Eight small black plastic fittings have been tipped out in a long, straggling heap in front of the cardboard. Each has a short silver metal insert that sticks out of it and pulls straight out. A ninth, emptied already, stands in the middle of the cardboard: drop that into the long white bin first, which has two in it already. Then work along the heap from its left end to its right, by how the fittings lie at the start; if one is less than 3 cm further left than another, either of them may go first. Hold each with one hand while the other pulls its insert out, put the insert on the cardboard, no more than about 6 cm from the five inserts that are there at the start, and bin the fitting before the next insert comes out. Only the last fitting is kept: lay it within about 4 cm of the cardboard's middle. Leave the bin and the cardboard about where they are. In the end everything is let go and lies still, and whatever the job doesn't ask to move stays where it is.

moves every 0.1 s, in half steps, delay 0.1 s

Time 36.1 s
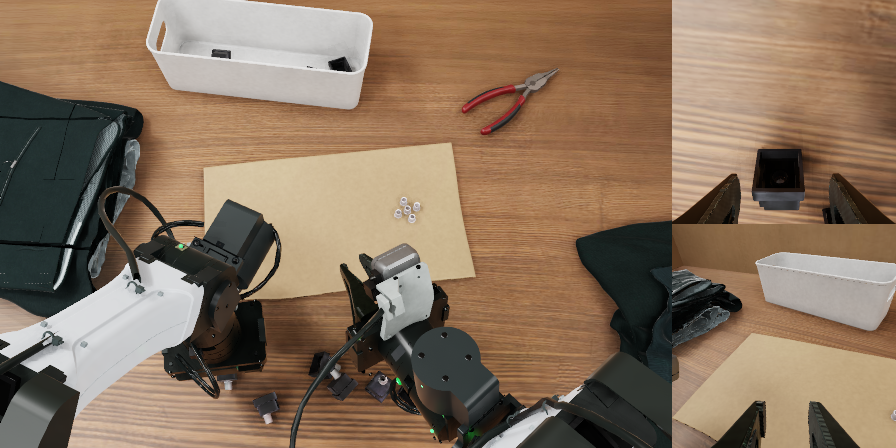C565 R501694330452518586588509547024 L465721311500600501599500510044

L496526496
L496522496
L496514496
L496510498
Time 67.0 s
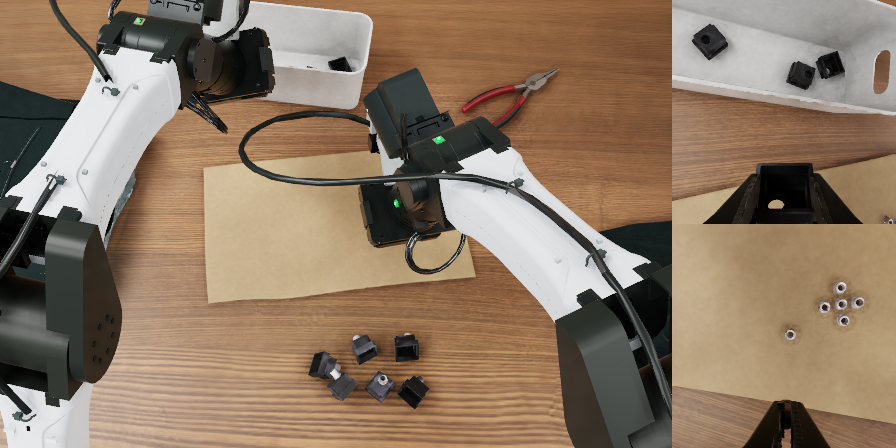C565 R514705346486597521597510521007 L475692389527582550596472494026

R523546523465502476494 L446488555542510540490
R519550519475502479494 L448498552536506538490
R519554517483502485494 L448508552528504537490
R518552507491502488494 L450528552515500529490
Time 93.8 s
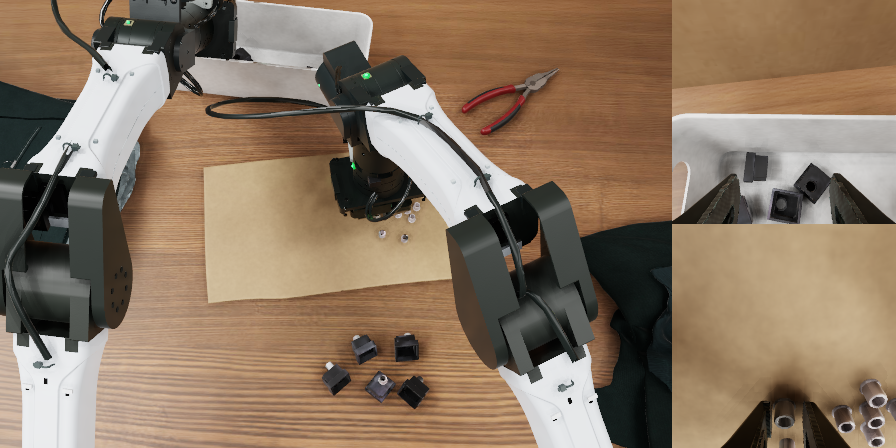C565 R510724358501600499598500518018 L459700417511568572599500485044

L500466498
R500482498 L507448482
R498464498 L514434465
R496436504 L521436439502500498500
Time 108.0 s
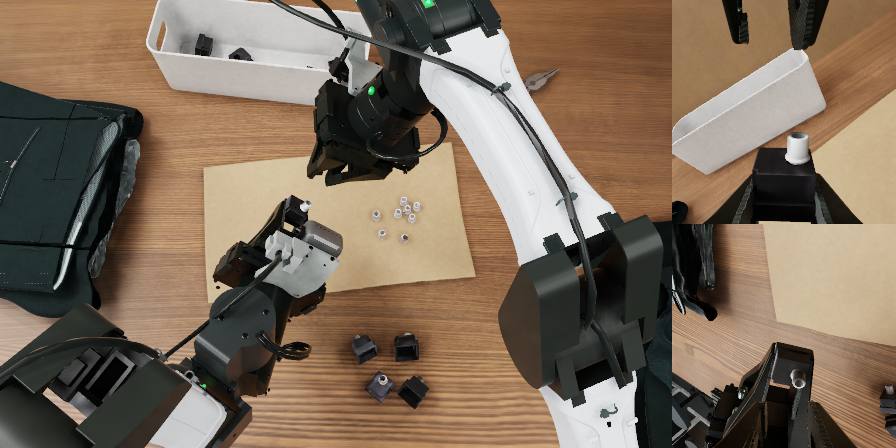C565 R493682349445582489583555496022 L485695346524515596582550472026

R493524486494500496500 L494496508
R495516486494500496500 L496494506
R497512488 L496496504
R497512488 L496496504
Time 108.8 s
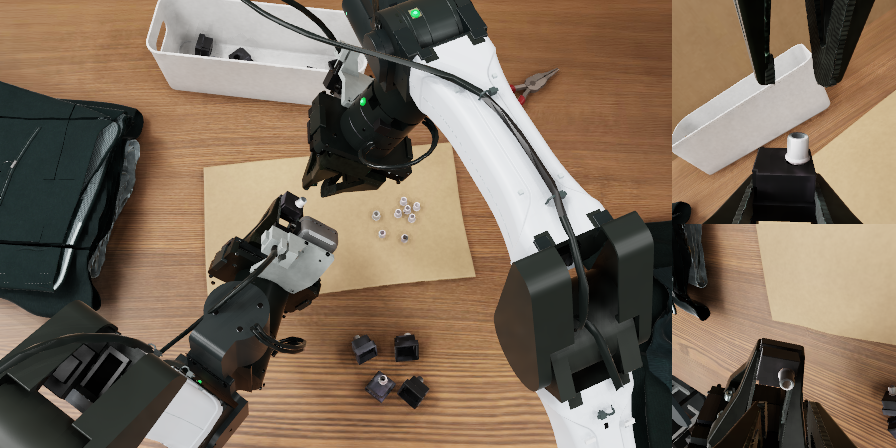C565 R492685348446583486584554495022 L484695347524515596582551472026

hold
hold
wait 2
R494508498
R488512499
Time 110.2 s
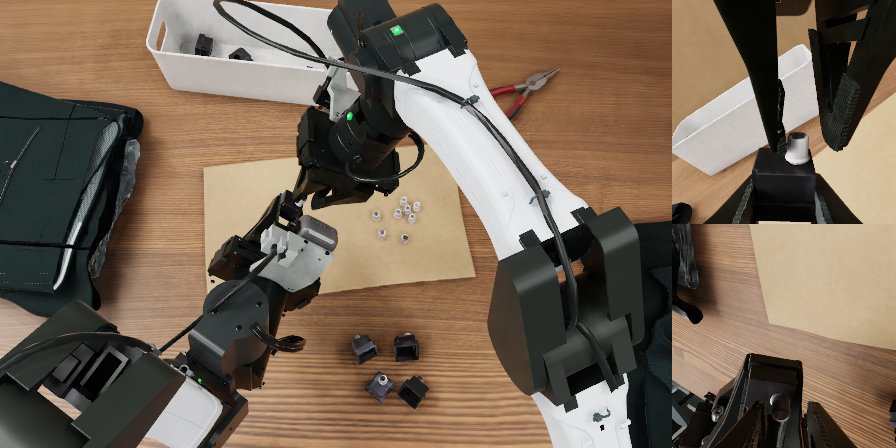C565 R489690346446583485584553494022 L484695348524515596581551472026

R494498500
R496494500
R498494502
R498494502
R498494502
R498494502
R498492502
R498492502
R498492500
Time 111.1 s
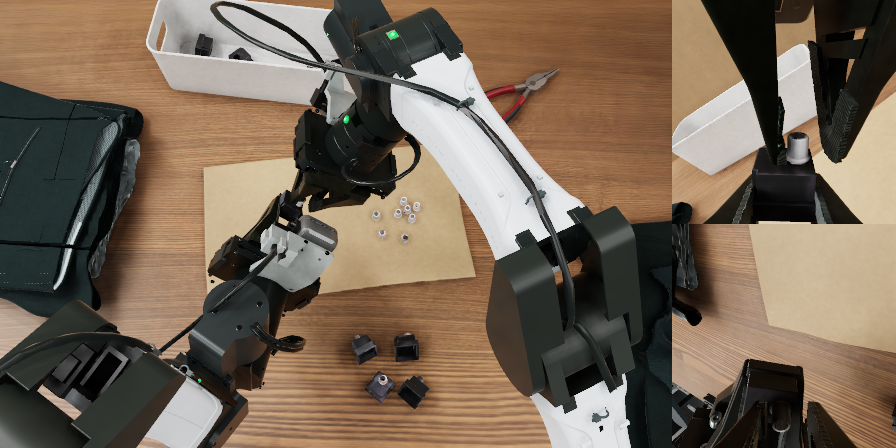C565 R488691346446583485584553494022 L484695348524515596581551472026

R498492500
R498494500
R498494500
R500494500502500502477
R500494500502500502477
R502496498500500500493
R502496498500500500493
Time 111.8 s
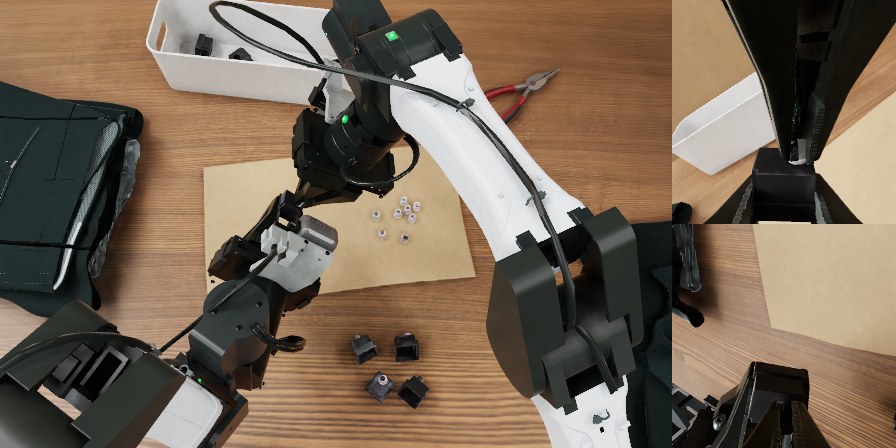C565 R488690347446583486584554495007 L484695348524515596581551472026

R502496498500500500493
R506492500
R508490500
R512484501
R516476505
R520466507 L490492510
R519458511 L477486521498498498490
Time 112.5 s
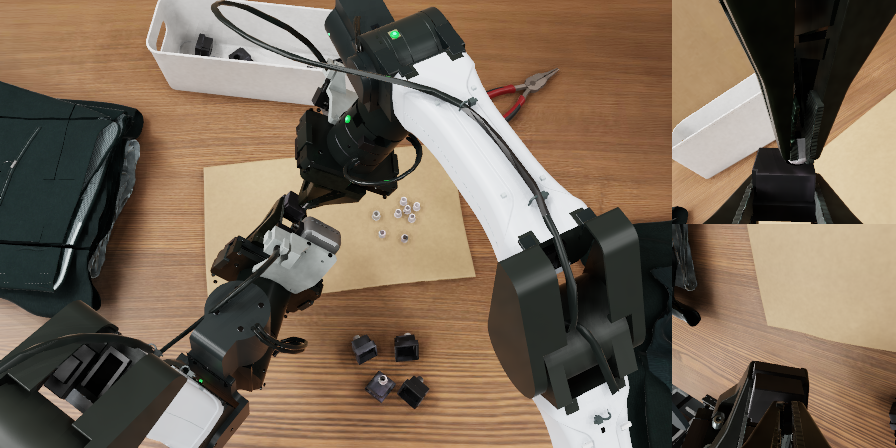C565 R490689346448584485585552493007 L485694347527514595581550470026

R531470521508496502493 L462480544494494496490
R540488534516496499493 L463474558490496492490
R552514552525494487493 L471472565485498487490
R561534559533492474493 L475472567483500481490
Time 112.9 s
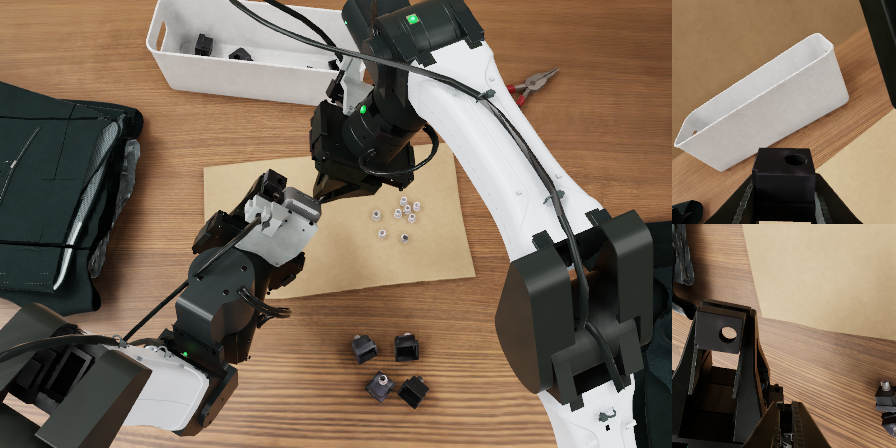C565 R495687348449585487586550495007 L478693356520522595582549471026

R559552561538490466493 L477474569479498475490
R561566555536490460493 L479476569475494471490
R560576551534490454493 L479474571471490469490
R556576549536490452493 L477472573468488467490
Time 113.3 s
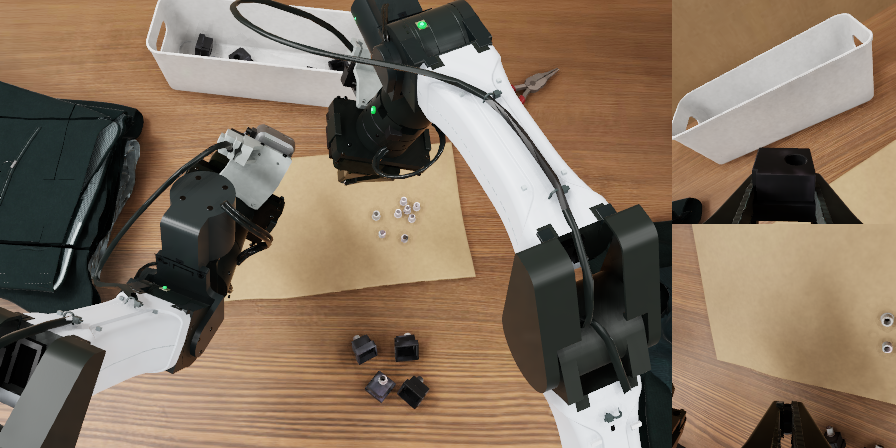C565 R502696357464593503593536507007 L473692368517537591587537468026

R550580544534490452493 L475474575470484465490
R544582534532490450493 L475482575468480465490
R533582522524490459493 L475504575464478468490
R529582515518492467493 L473522575463478472490
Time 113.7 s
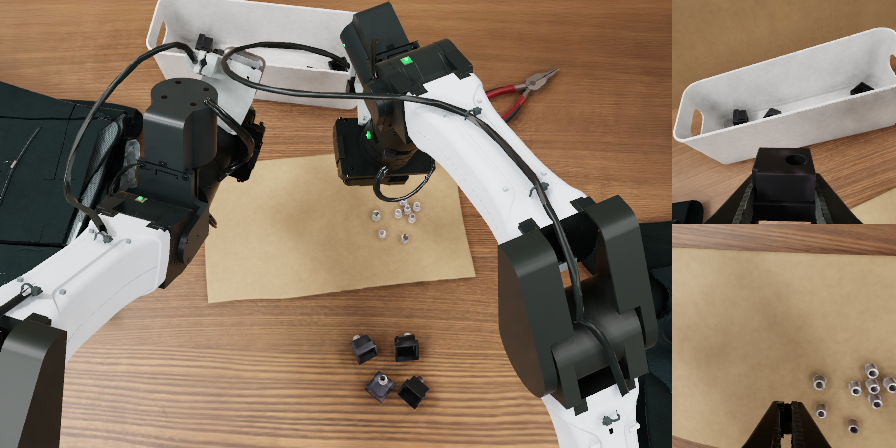C565 R506708362480597517597517515007 L468685379514548587594522472026

R525574511511496477493 L471526575467478474490
R520570505503498484493 L472526577471478477490
R514562501499498488493 L472528577477482481490
R510564498498498490493 L472530577479484483490
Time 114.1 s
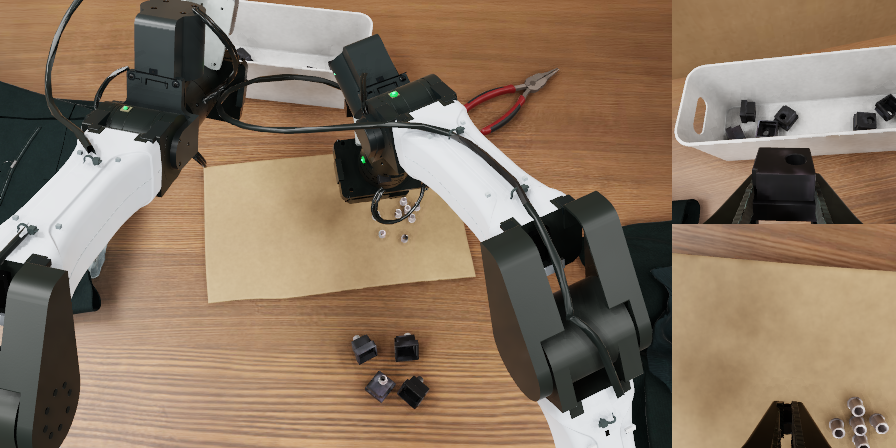C565 R508716365488596525598508517007 L463685393510562578598507482026

R510560494496498490493 L469538573481488487490
R510554494494498492493 L469542575485490489490
R510548496494498492493 L469548573490494492490
R508546496494498492493 L473554565492496494490
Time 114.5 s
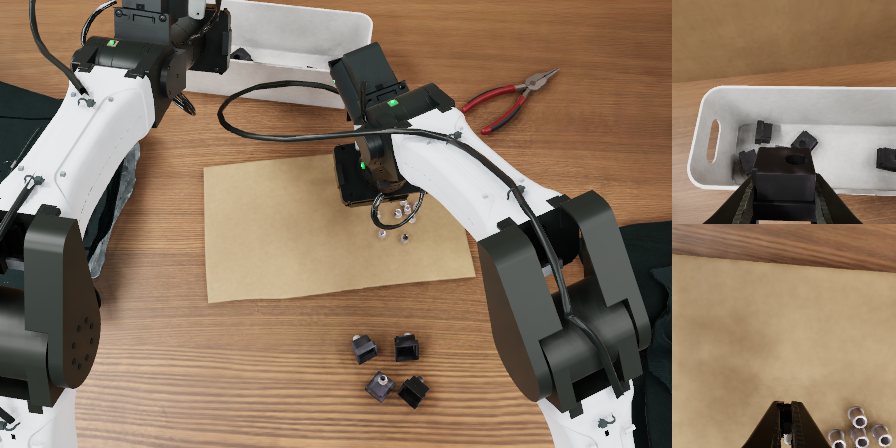C565 R508718364489596526598507517007 L458686406508565575599502488026

R510546496494498492493 L480554545492498496490
R510546496494498492493 L484556533492500496490
R508540494494498494493 L487556529492502496490
R506524496496498496493 L487558527492502496490
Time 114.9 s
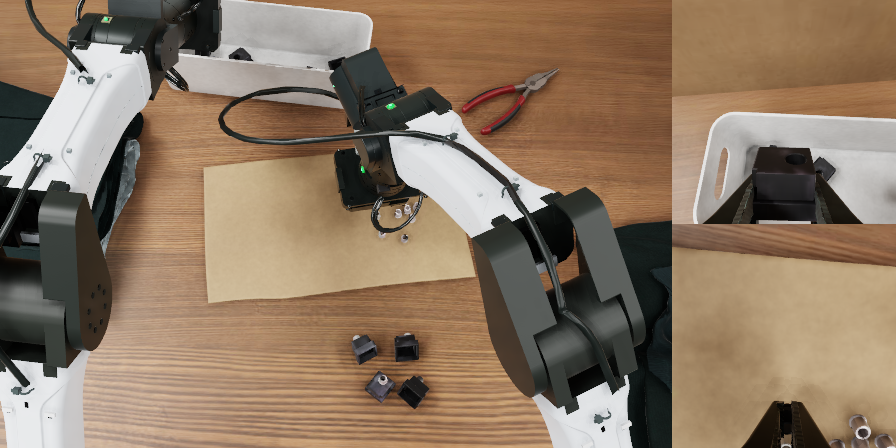C565 R509722364490597524598505518007 L456689413508565576599501489026

R502508500 L487562523490502498490
L489558515490502500490
L490556510490502500490
L492554506492502500490
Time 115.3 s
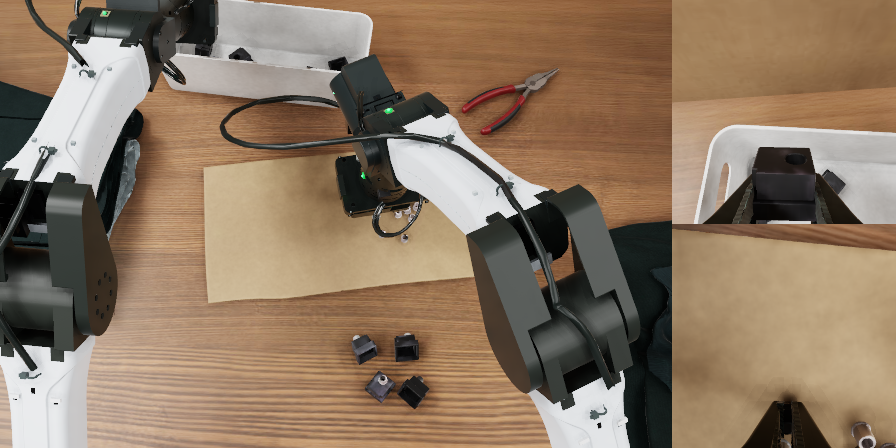C565 R509724363492597522598504518007 L454692417508565575599500489026

L492556506492500498490
L492560506492500498490
L492562506492500498490
L492554506492500498490
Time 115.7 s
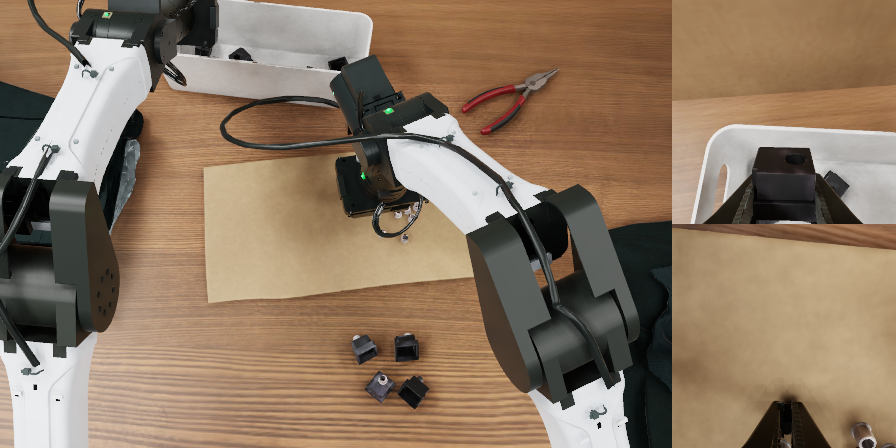C565 R509724363492597522598504518007 L454694417508566575599500489026

R500496502 L492546504494500498490
R500496502 L492540504
L494538502494500500490
L494542500492500500490
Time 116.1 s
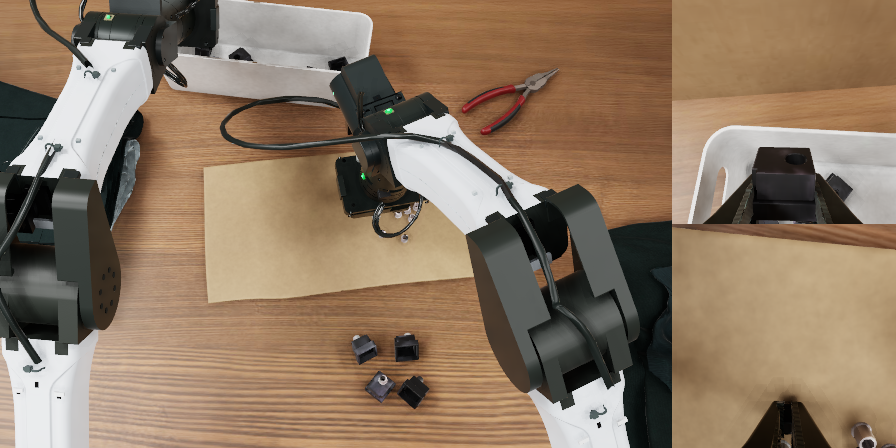C565 R509724363492597522598504518007 L454695418508566575599500489026

R500498502 L494542500492500500490
R498496502 L494538498492500500490
R498498502 L496526498
L498508498
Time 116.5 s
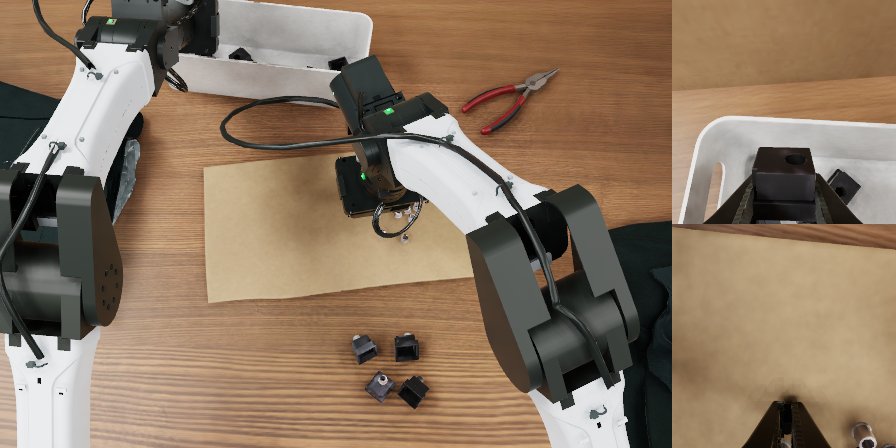C565 R509724363492597522598504518007 L453700418508568573599500489026

hold
L502494502
L502496500
hold
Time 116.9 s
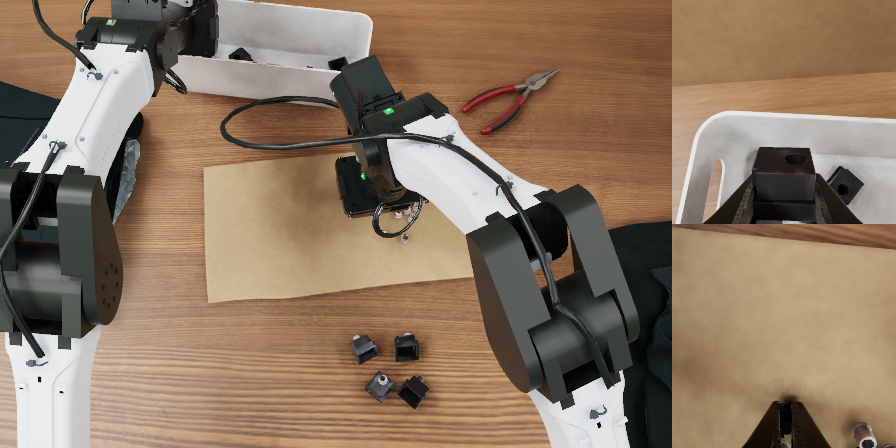C565 R509724363492597522598504518007 L453701418508568573599500489026

hold
hold
R500498502500500500514 L500500498500500500517
R500498502500500500511 L500500498500500500517
R498498502500500500508 L500502498500500500514
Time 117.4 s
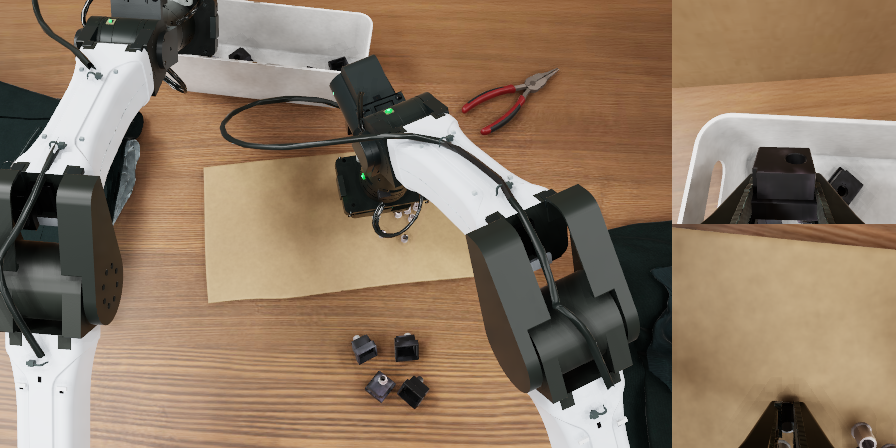C565 R509724363492597522598504518018 L453701418508568573599500489041

hold
hold
hold
L500484498
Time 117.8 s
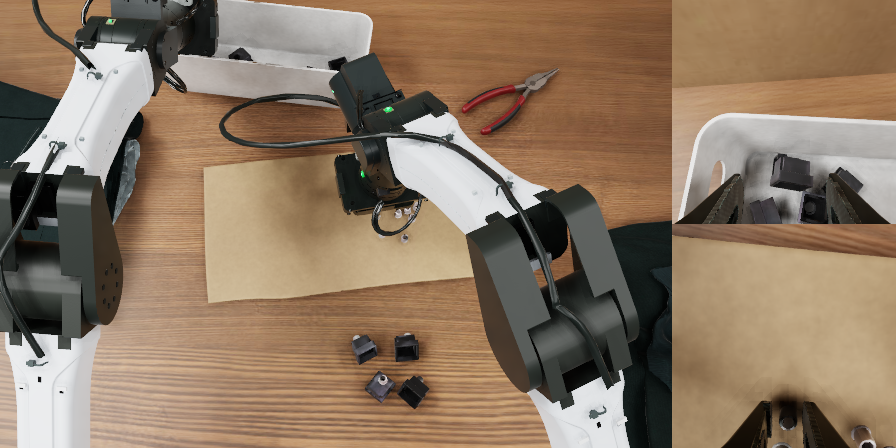C565 R509723364491597523598504518018 L453701418508568573599500489041

L500468498
R502484500 L507448482
R500466500 L517422475506500498500
R504444498 L528416453506500498500
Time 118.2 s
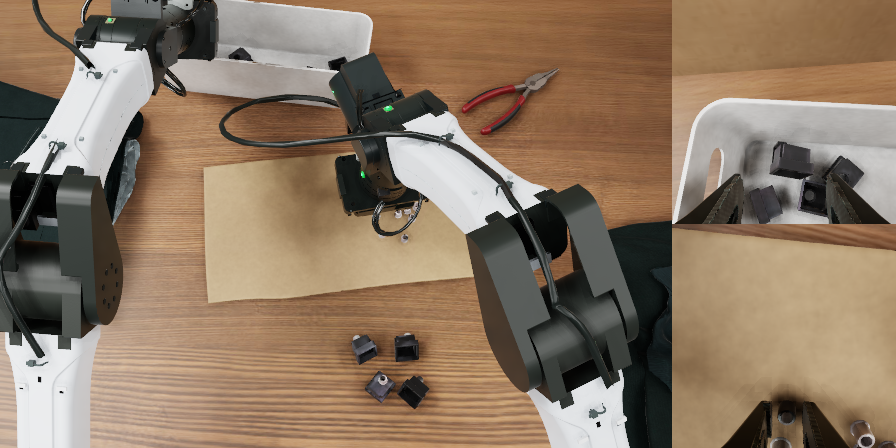C565 R509723363492598520598504518018 L453701416508571570599500489041

R508424496 L535412436506498498500
R520410491506500504505 L547422428504498496500
R524390493510500510505 L551438426502496494500
R534380494509500514500 L545454424496490494500
